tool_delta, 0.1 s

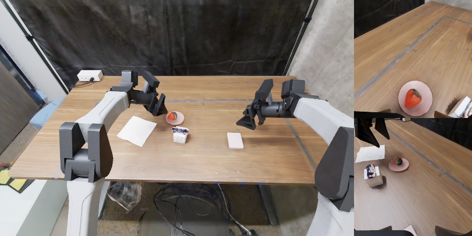R 264 508 470, -71 48 51, 58 0 81, 71. L -82 527 561, 73 50 46, 54 -2 -84, 71. Camera 637, -1 73 68, 100 2 0

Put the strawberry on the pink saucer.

done
